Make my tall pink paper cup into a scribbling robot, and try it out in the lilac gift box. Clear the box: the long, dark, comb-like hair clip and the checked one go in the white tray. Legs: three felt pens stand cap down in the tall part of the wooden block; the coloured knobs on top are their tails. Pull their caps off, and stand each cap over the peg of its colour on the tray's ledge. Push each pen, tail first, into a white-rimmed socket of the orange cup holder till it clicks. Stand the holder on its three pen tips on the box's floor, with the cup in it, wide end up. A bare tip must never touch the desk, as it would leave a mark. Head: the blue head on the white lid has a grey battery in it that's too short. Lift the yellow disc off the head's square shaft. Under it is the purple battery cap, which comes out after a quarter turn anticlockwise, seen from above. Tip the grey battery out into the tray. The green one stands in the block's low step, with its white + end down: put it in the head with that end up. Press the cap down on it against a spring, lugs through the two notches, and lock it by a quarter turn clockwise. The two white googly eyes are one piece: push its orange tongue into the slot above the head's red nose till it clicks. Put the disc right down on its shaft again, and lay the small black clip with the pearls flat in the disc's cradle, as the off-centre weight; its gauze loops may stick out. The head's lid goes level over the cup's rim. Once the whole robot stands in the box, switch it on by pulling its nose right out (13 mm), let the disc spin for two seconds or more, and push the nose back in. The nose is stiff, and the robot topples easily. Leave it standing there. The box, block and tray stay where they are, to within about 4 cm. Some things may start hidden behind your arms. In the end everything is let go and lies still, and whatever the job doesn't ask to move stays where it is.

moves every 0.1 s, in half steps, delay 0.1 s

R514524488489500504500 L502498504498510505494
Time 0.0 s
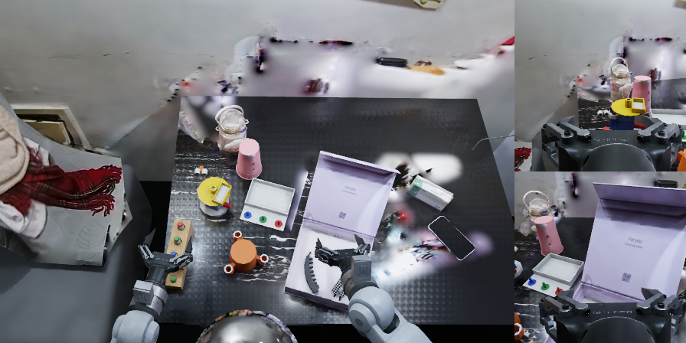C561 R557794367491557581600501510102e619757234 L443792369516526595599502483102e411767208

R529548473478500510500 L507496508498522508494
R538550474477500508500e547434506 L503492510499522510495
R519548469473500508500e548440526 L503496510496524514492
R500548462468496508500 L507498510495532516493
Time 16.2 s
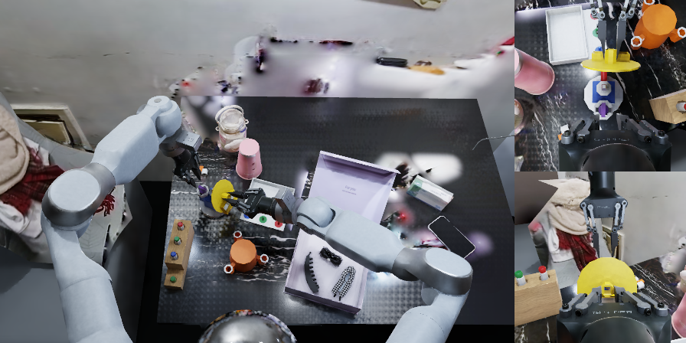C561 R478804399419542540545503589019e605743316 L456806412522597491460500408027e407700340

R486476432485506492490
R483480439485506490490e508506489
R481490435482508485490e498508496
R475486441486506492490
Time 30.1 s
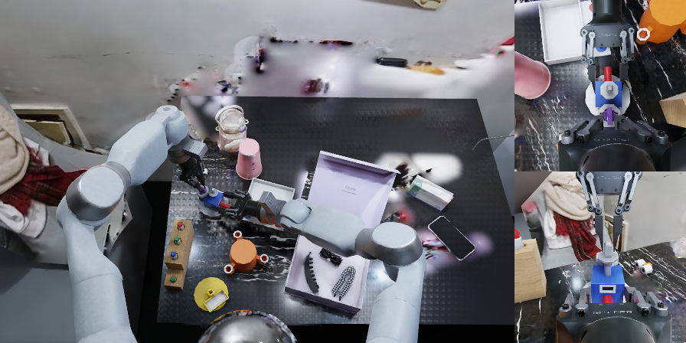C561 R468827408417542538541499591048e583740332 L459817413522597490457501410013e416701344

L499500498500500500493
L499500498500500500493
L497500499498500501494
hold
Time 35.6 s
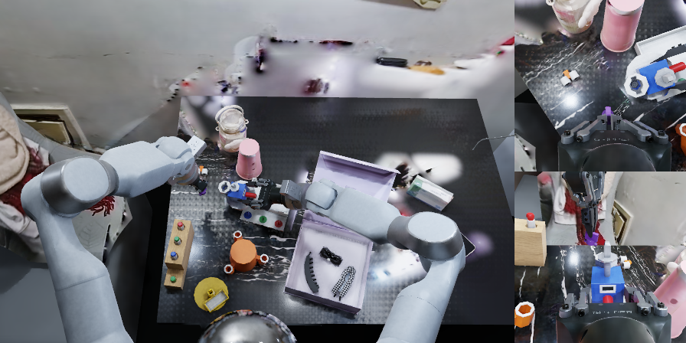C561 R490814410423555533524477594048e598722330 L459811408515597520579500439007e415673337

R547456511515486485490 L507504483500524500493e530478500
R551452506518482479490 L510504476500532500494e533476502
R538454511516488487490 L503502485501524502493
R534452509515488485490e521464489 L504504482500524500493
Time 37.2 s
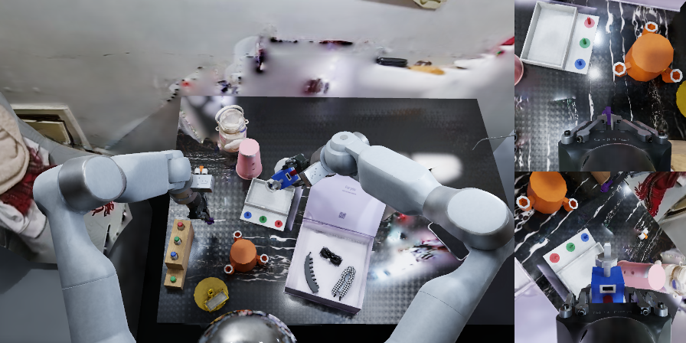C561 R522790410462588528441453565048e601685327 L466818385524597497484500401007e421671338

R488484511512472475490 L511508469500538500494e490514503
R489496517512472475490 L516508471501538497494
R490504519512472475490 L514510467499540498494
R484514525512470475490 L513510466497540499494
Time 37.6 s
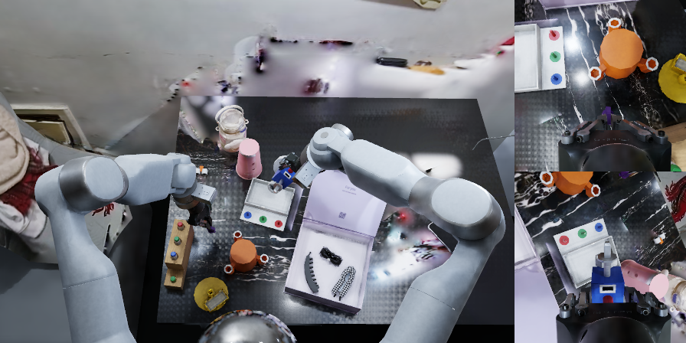C561 R522792412474592528421463548048e593681331 L468819379522597490457501410007e421673339

R481520528513470477490 L510510467498538501494e497512504
R479532532513470477490 L511510469500538500494e493514504
R478544530510470476490 L517508468499538498494
R475550534509472479490e448542530 L515508469499536498494
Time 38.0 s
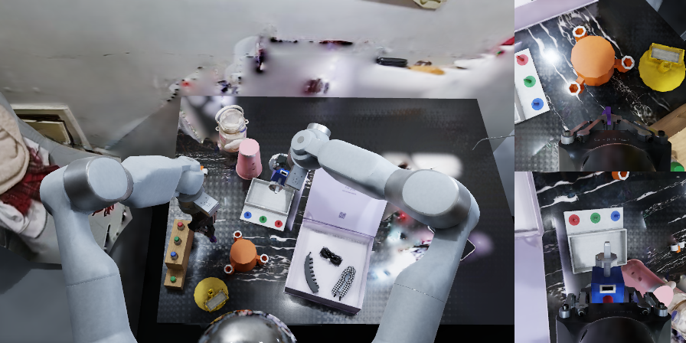C561 R519799418484594532407476527048e583683336 L469821372517597484433499426007e422674340

R474554537508474482490e454554528 L514508472499534498494e499510503
R477542529505482488490 L511506478499524498494e488514502
R474534523510484490490 L512522480499520498494
R479534525518482488490 L510540481500524500494
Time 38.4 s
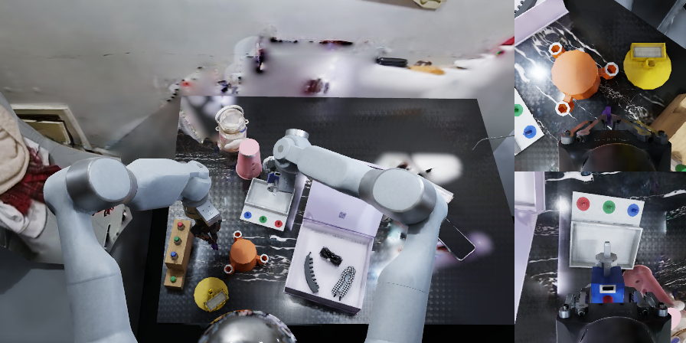C561 R516809423490593535402485512048e575690341 L470823368514597481421500439007e423677341

R484524504527488492490e510528501 L508554486500516500494
R488504491532496496490e536522494 L506554499e489554513
R487498480517498502490 L500534504e476544506
R482492480520496503490 L505510504
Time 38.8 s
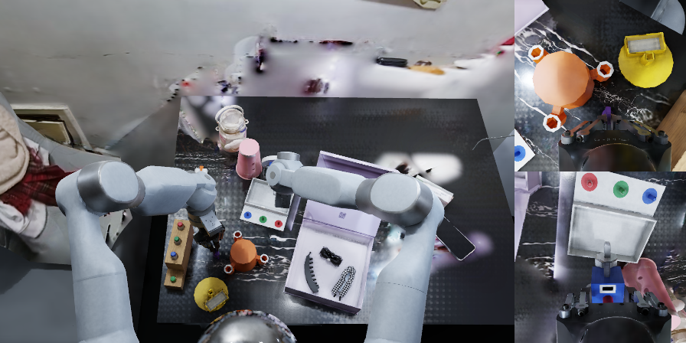C561 R515813425494585552401490504048e576695341 L471833365512597479415499447007e424684343

R489482488535498501490 L504504503
R492492473536498499490 L503504501
R492496468536498499490e513534500 L503502501
R491498471536498499490e512550500 L503502501e486510499
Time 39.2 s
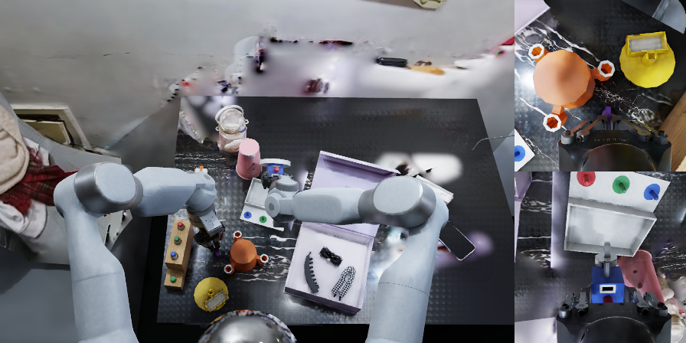C561 R515810423494566575400491500048e577698341 L471833366512597479416499446007e422686343

R490502469534500500490 L503504501e484512500
R491500475532498501490
R489502476529498498490e500558500
R495502482521500497490e527578487
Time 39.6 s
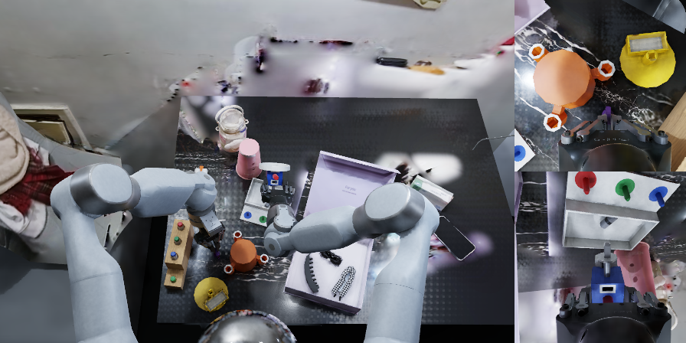C561 R514809419494548588400492498048e577706341 L471833366512597479416499446007e420687343

R496504484522502502490
R499498489526502502490
R502504487522502502490e534596466
R506504494510502501490e524556478 Le490510499
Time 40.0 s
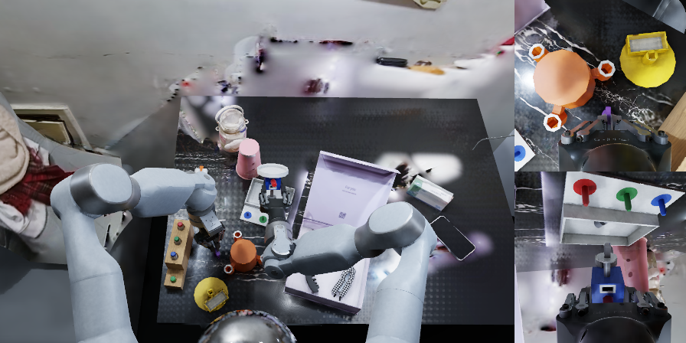C561 R513809415493531595400493495048e581723338 L471833366512597479416499446007e420687343

R506500503 Le490510499
R500488509
R499488507
R499490507
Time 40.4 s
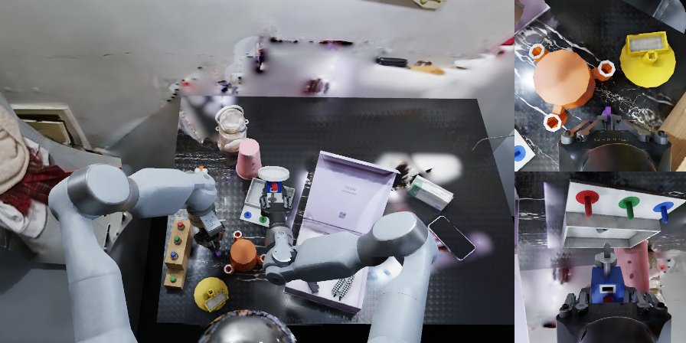C561 R513811414494529595400493496048e584729336 L471833366512597479416499446007e419688343

R499490507
R499490507
R499490507
R499490507
R498492505
R498494505
R499496503
hold
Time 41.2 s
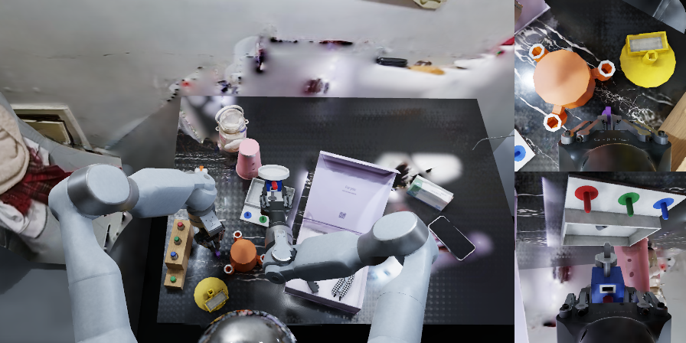C561 R513810415494529596400493496048e584729336 L471833366512597479416499446007e419688343

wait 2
L503502501499498498522
L503502501499498498522
L503502501500500500517
L504500503502500499505
hold
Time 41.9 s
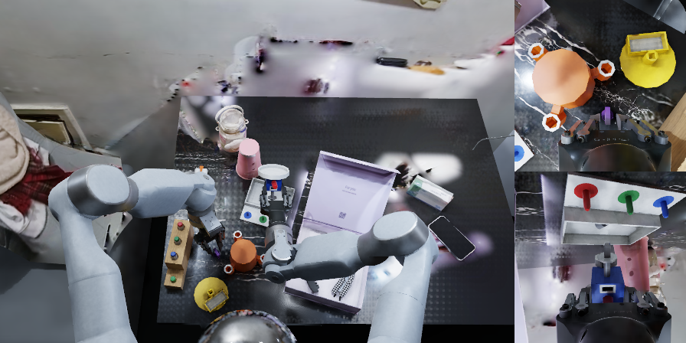C561 R513809415494529596400493496048e584728336 L471834366513597479416499446027e419688343

hold
hold
R500470500 L496464509
R500440500 L491430516
R496438502497502511490e546498480 L494426501499504503500
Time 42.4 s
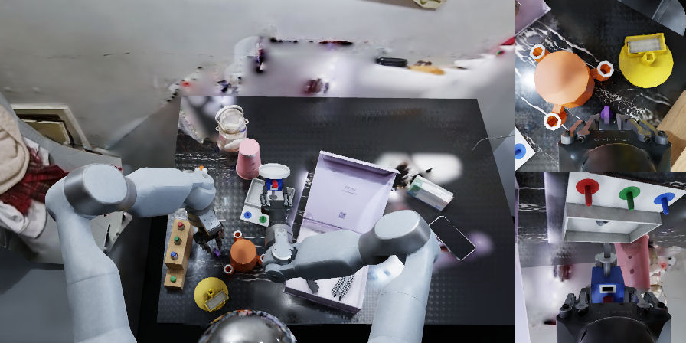C561 R514806415495529596400493496048e586727335 L470830366513597479416500446027e418685342

R494458501492506523490e555524468 L500440475498508505500
R499486498488510532490 L501446461497510506500e487462484
R493500499487508534490 L498444462499510507500e486464483
R496504500485508535490e537548459 L500468479500506504500
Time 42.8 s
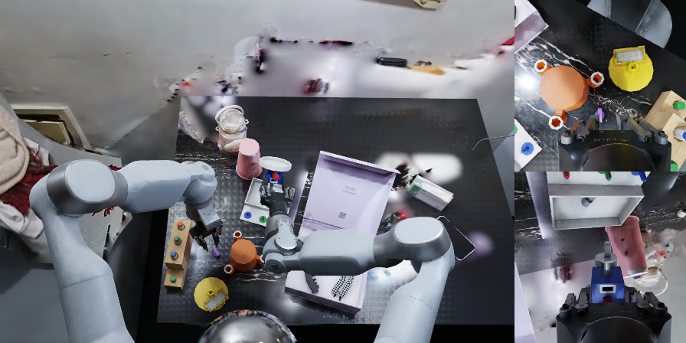C561 R513799416494534594403477502048e594729331 L469817363508597478414496450027e416677339

R497504499484508534490e539558451 L504488491
R501508497482508535490
R497506495485508535490
R500502496485508535490e525548454
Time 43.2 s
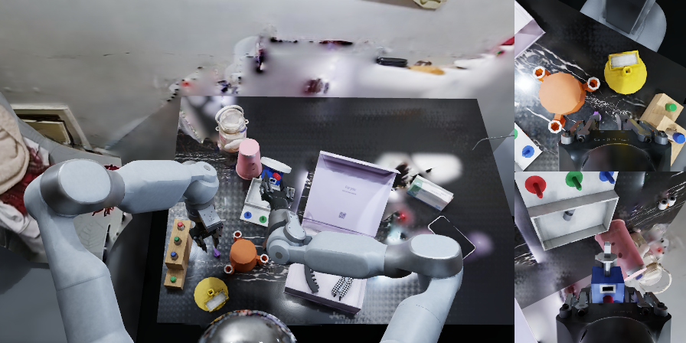C561 R513800416490542590411455511048e601737323 L469814361506597478413495452027e415674338

R498504492482508535490e524556448
R502508492482508535490
R498504492484506534490
R500504491484506534490
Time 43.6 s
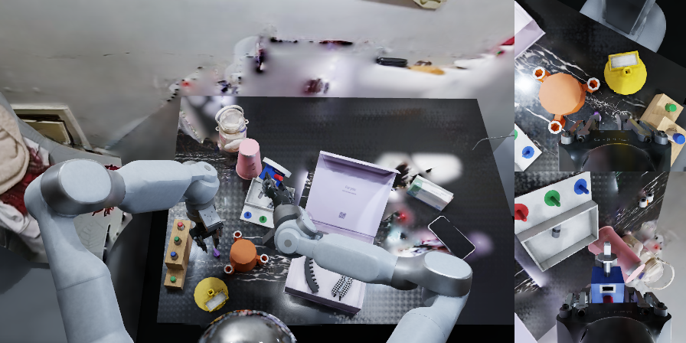C561 R513801415482551584428435523048e605746314 L469814361506597478413494452027e415674338

R497502490482506535490e515540456
R499504489481506533490e511542453
R498506488482506535490
R498504488482506535490
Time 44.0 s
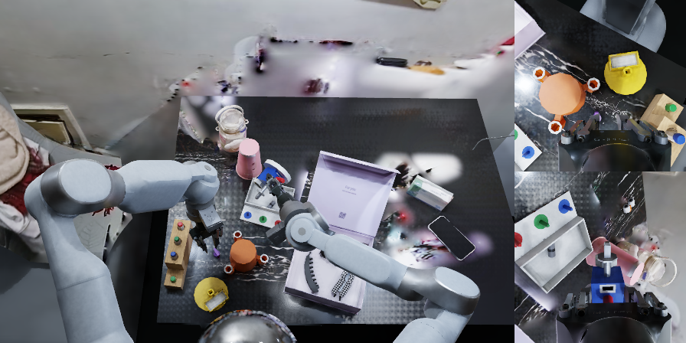C561 R512801414473555579444425534048e608751308 L469814361506597478413494452027e415674338

R498506488481506533490
R496504489481504531490
R498506488481504531490
R498506488481506531490e503522469
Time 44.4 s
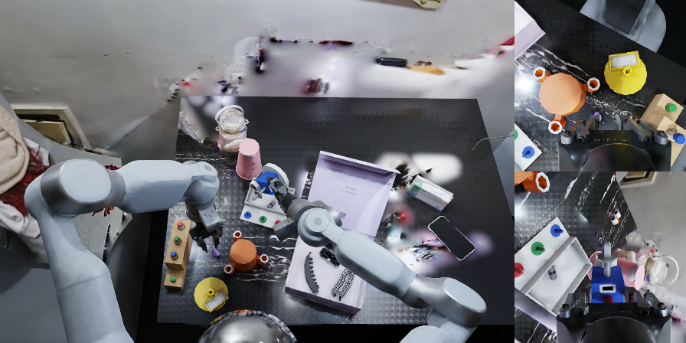C561 R511802411462558572464419547048e610754302 L469814361506597478413494452027e415674338

R497510486481506531490e502524470
R491510484481506531490
R492510486479506532490
R488512486478504530490
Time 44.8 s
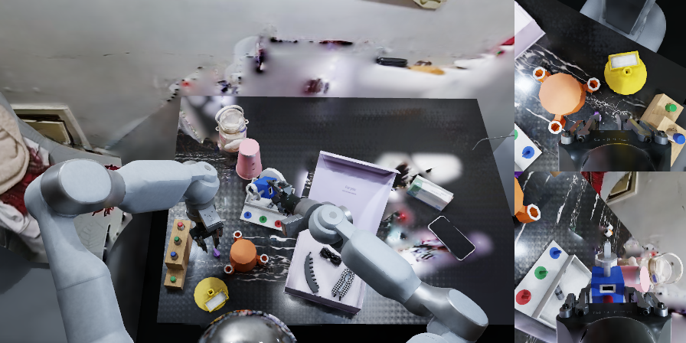C561 R509804407451559564484421560048e611758297 L469814361506597478413494452027e415674338

R486512487478504530490
R479514486478506530490
R476514486477506529490
R469514485475504530490
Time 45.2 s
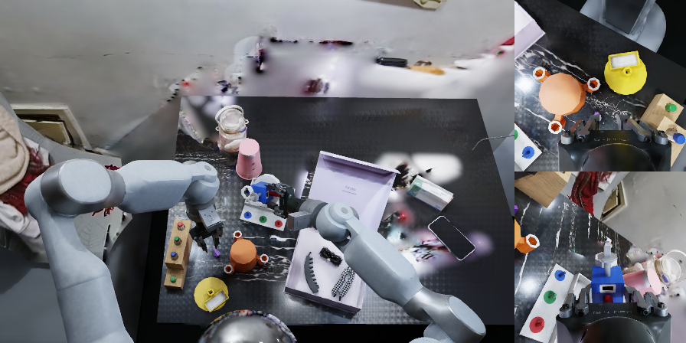C561 R506806405440557557503431572048e609761294 L469814361506597478413494452027e415674338

R467514486475504530490
R461518487475506530490
R456520485474506528490
R447522486473506526490
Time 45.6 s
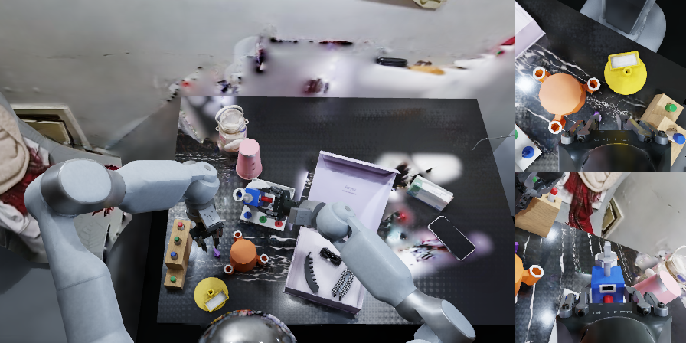C561 R499808402431553549518447583048e604766293 L469814361506597478413494452027e415674338

R442522490473506526490
R434524492473506526490
R431526494472508524490
R452518496481504515490
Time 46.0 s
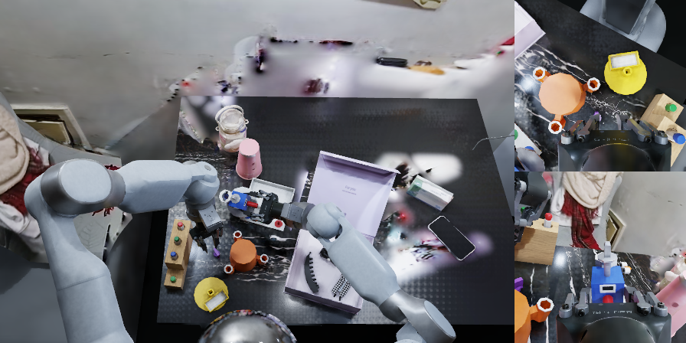C561 R486813400423547542532471590048e595772294 L469814361506597478413494452027e415674338

R451516497484504513490
R442518502482506517490
R435518497482506517490
R447518499483504511490
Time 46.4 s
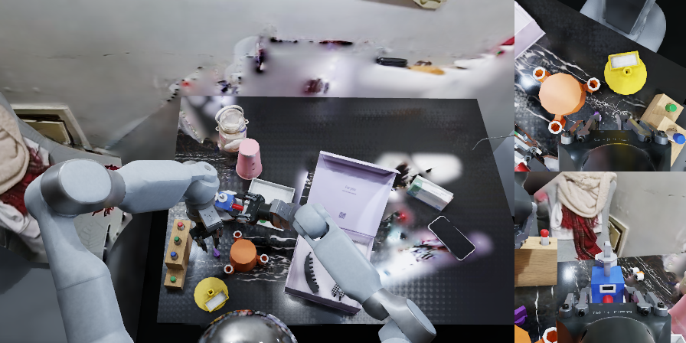C561 R475816400420544540537485592048e586776296 L469814361506597478413494452027e415674338

R458514502487504509490
R462508502490504507490
R471508502491504505490
R475506500493502504490e489498513
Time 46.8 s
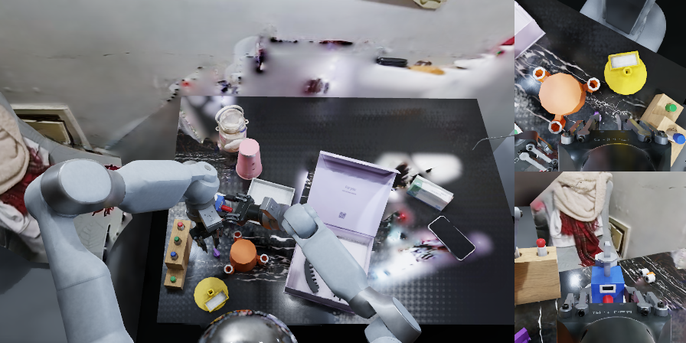C561 R469818401419544539539492592048e580778297 L469814361506597478413494452027e415674338

R479504500496502505490e495494512
R481504499497500504490
R480508497495500503490
R478504498
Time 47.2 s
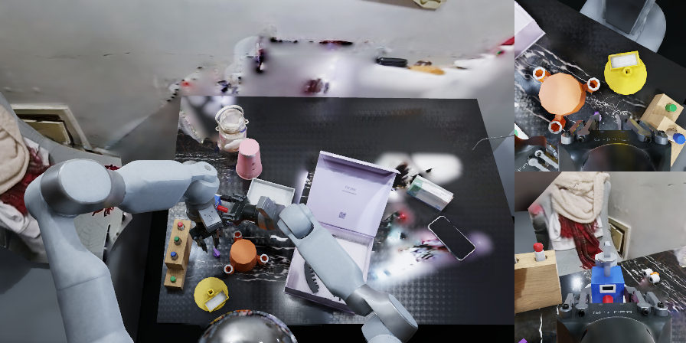C561 R466820401418543538541497591048e579778299 L469814361506597478413494452027e415674338

R478502498496500502490
R487502498
R492502498
R494500497
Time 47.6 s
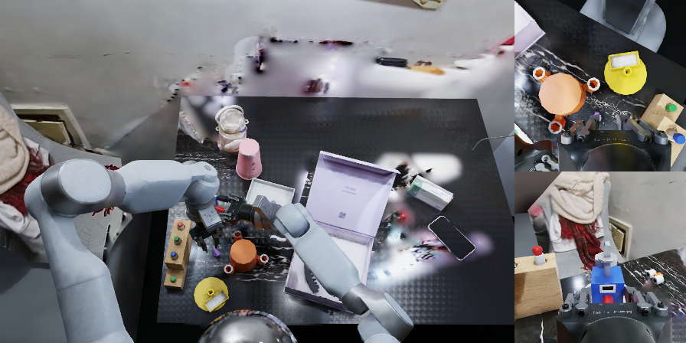C561 R464820401418543538541498591048e576778300 L469814361506597478413494452027e415674338

R494500497
R494498497
R494498497
R494498497
R494498497
R494498497
R495500496
R496500497
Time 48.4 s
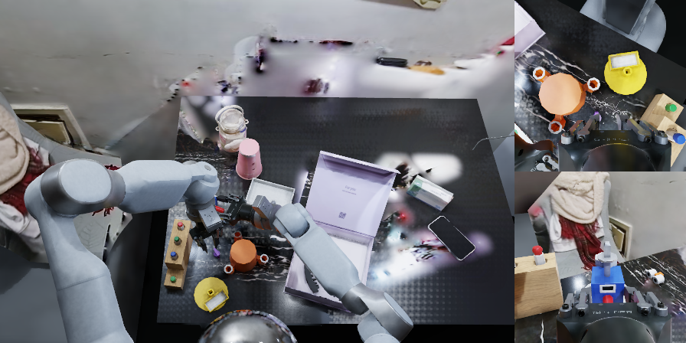C561 R463820401418543538541499591048e576778300 L469814361506597478413494452027e415674338

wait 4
R499510498499502507490
R500520500501502511490
R507532501500502509490
R508520502
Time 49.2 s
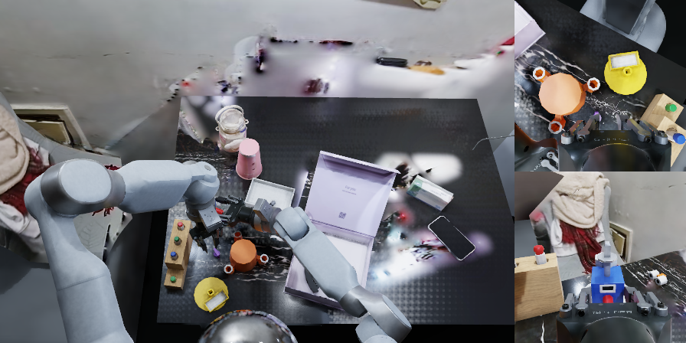C561 R463822401416538538541500591048e575779299 L469814361506597478413494452027e415674338

R505514502
R501512502e507492510
R502516499e507492510
R504520500
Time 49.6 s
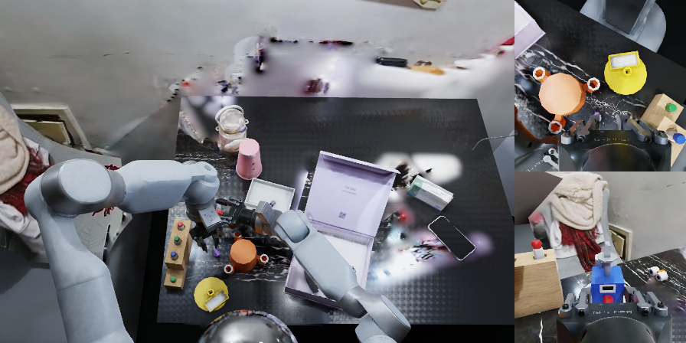C561 R462824401415537539542501591048e575779299 L469814361506597478413494452027e415674338

R506520503
R504512503
R503506501
R504506500
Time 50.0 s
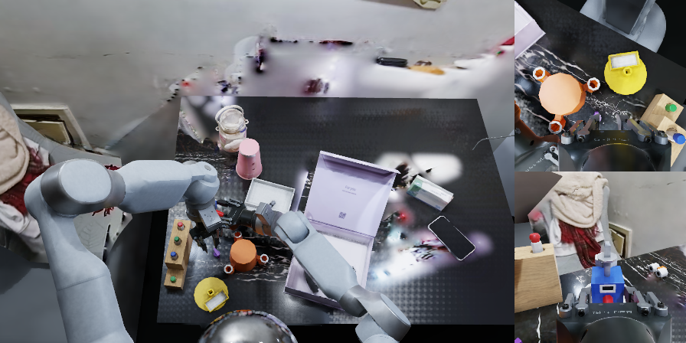C561 R463826401415537539542501591048e575779299 L469814361506597478413494452027e415674338

R504506500
R504506500
R502506499
R502506499
R502506499
R502506499
R502506499
R502506499
R502506499
R502504499
R502504499
R502504499
R502504499497500499528
R502504499497500499528
R502502499500500500524
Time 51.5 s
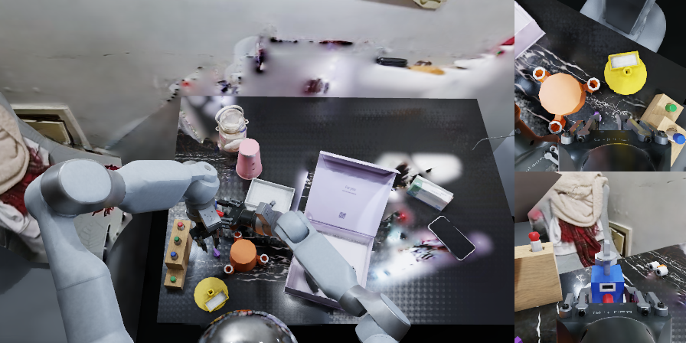C561 R463828401416538539542501591058e575779299 L469814361506597478413494452027e415674338

R498492501501500502508
R498492501
R496490502
R496490502
R515482494 L496482523504490503515
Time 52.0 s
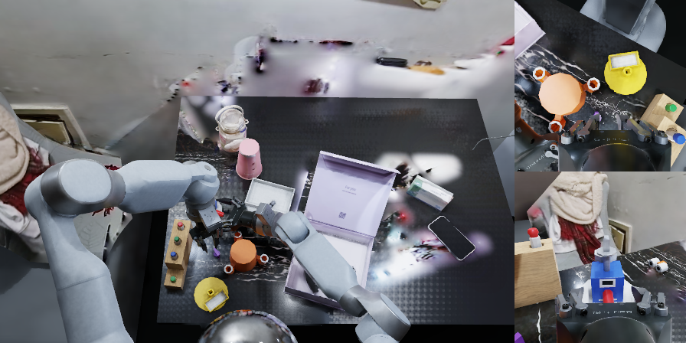C561 R464829401416538538542501591074e576779299 L469814361506597478413494452027e415674337

R533472485 L493462545507480505515
R541470482 L493454558510478506510
R542464482 L493462563512476505517
R545462478 L491468567513472507515
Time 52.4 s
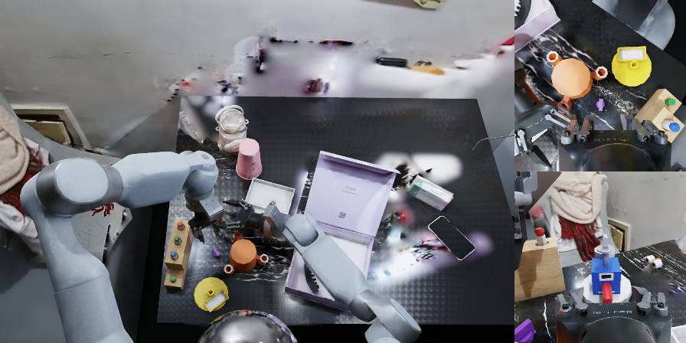C561 R470826398416539538542502591074e581778296 L468808369505598483420494440043e415671336

R535466485 L492476552508478507511
R512476493 L494486556508478507517e502508504
R499482498 L492494568511470508515e505516509
R497486499 L496498550509478504510
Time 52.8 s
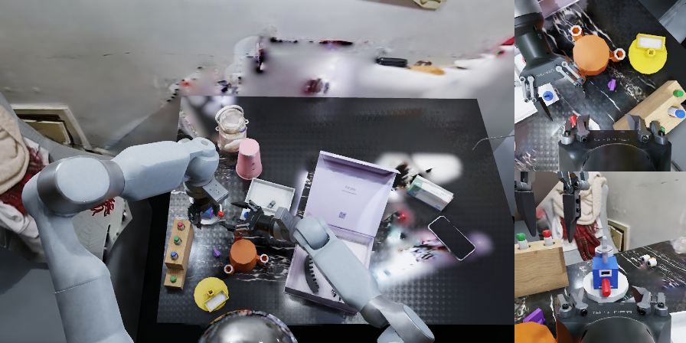C561 R476823395416539539542501591074e587778292 L466804382502600492435495424067e417671337

R498488501 L493508549510480506508
R496486502 L495518553508476507506
R496486502 L493518549507478505500
R496486502 L492516541507484505500
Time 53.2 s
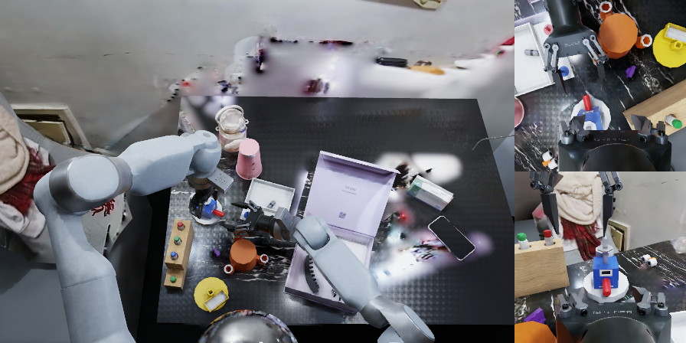C561 R476823395416539538542501591074e587778292 L465806391499600497445497416074e419674339

R496486502 L495518532506488503500e501528511
R496486502 L497520524504490503500e499530510
R496490502 L495516521504490503500
R498494501 L497510520504492503500
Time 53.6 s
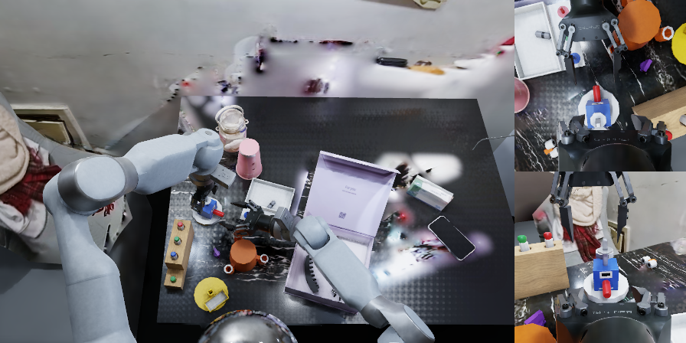C561 R476822395416538539542502591074e587778292 L464810397497600500453498412074e420678341

R498496501 L500508516503494501500
R498496501 L499508514503494501500
R498496501 L499510514503494501500
R498496501 L498510513503494501500
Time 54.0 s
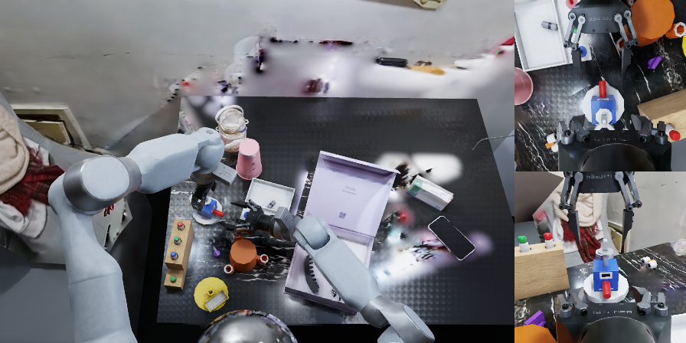C561 R476822395416538539542502591074e587778292 L463812400495600502457500410074e421681342

L499506510e493518504
L500502504e492514502
hold
hold
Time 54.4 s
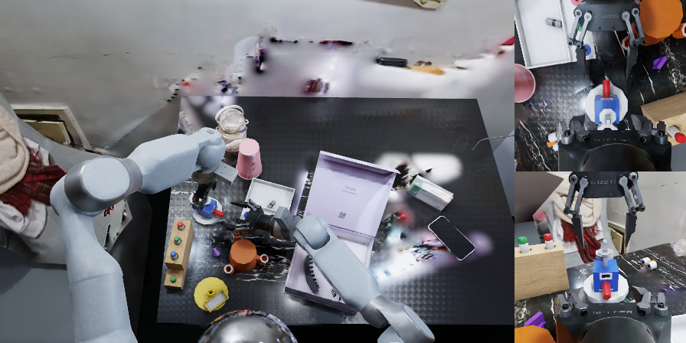C561 R476822395416538539542501591074e587778292 L464812401495600503458500409074e421683342

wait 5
L493524504
L488542507500498500500
L487536505
L494528506
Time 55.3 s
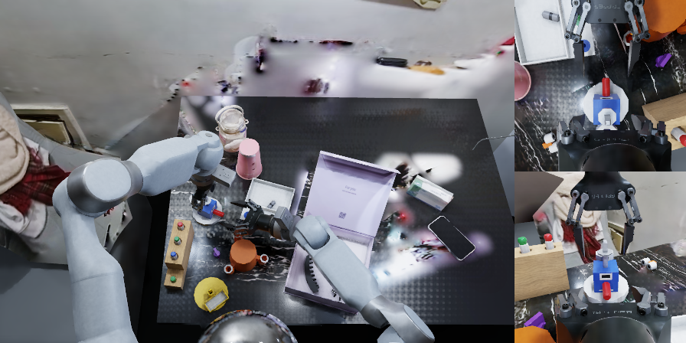C561 R476822395416538539542501591074e587778292 L461818401495600502460500408074e421687343

L499526507
L501528502
L499522503e496526505
L499518503e495526503
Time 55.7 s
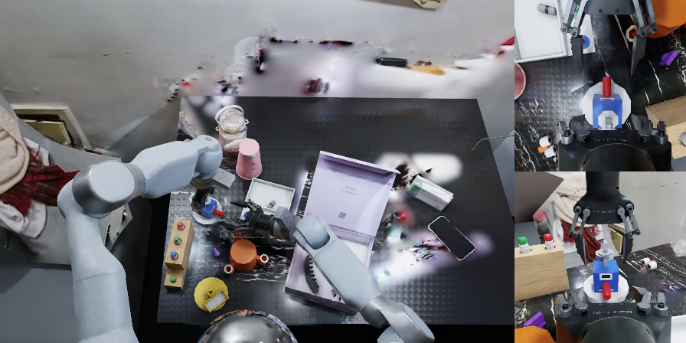C561 R476822395416538539542501591074e587778292 L461823402495600503459500409074e422690344

L500516500
L499512503
L499514503
L502514504
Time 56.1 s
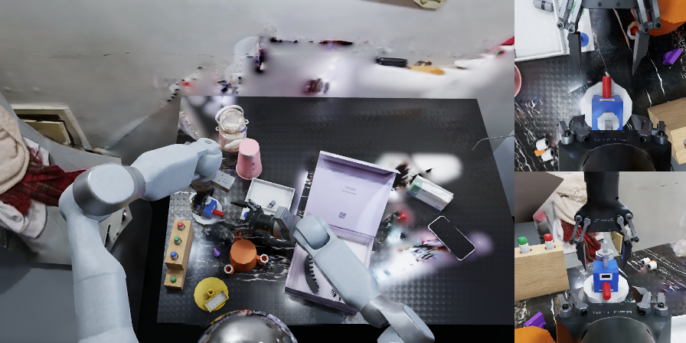C561 R476822395416538539542501591074e587778292 L461826402495600502460500408074e421693344

L503508501500500500460
L502502504500500500460
L502500504500500500460
L501500502500500500460
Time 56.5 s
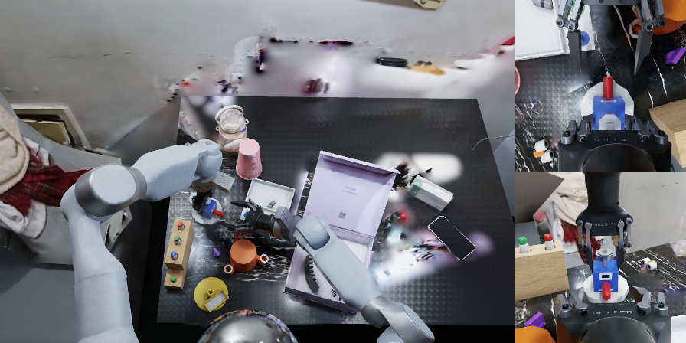C561 R476822395416538539542501591074e587778292 L461827402495600502460500408048e421694345

L502500499500500500460
L502500499500500500460
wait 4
L502464499
L502430499
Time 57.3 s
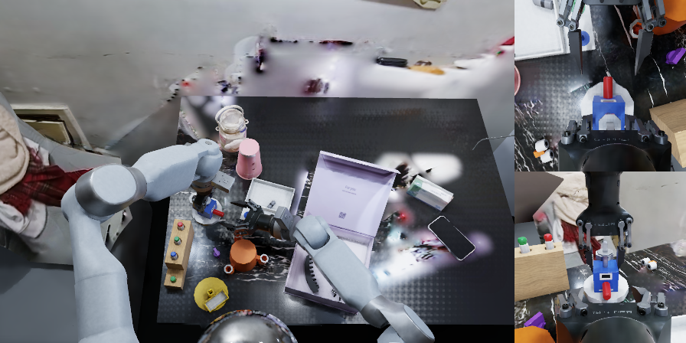C561 R476822395416538539542501591074e587778292 L461827402495600502460500408048e421693344

L501416506503510496490
L501426502503520494490
L499442494504530491490
L500452491504536491490e450474475
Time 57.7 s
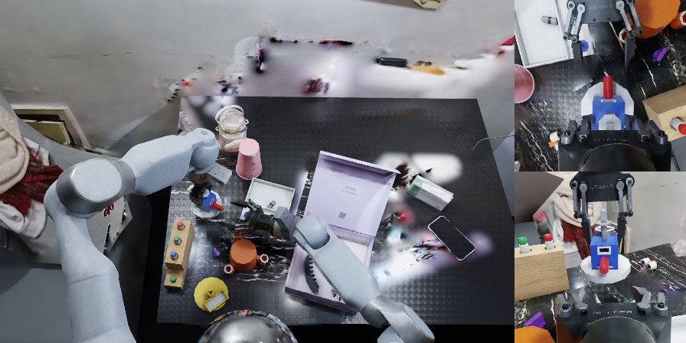C561 R476822395416538539542501591074e587778292 L461811402499600504448503415048e415684341

L500460488505538493490e450480475
L508460486506536490490
L512462484508536489490
L508466482507538492490
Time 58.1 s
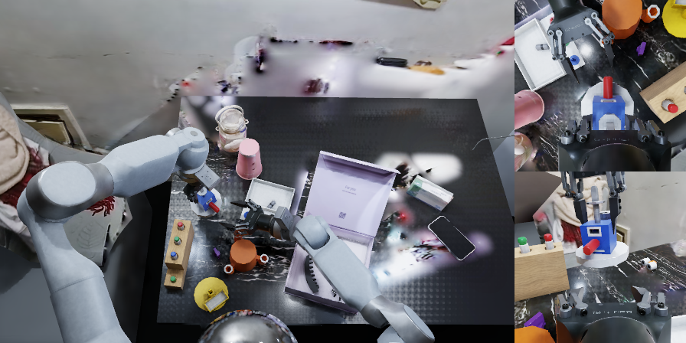C561 R476822395416538539542501591074e587778292 L462804400506600508430509429048e407679336

L510470476506538494490
L510470476508536493490
L512472475509538495490
L512476471509538495490
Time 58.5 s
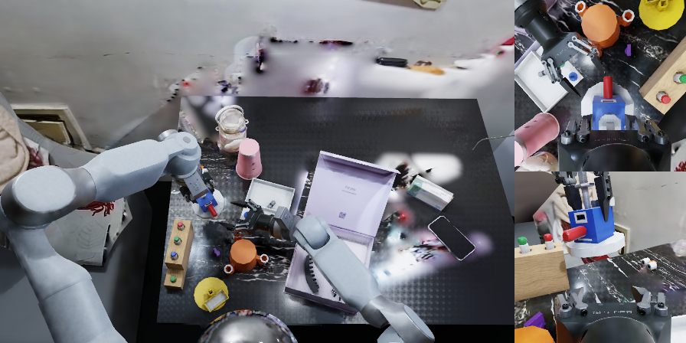C561 R476822395416538539542501591074e587778292 L464798395513599511412517455048e400675331

L517478468509538495490e463496474
L514480467509536495490e463502474
L520482466509536495490
L520482466510538497490
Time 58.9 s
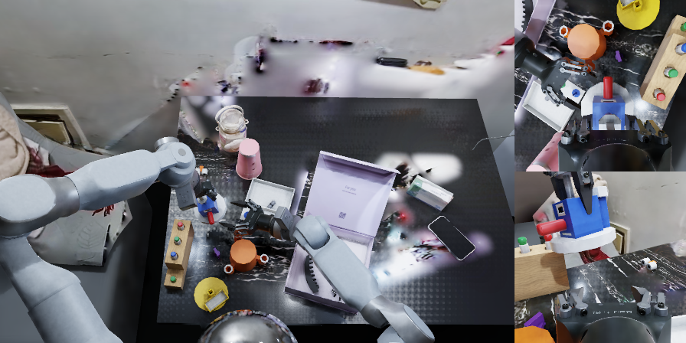C561 R476822395416538539542501591074e587778292 L466795389518598513405521478048e394674326

L520486462509538500490
L519488460509536500490
L521492459509538500490
L521492459509538500490
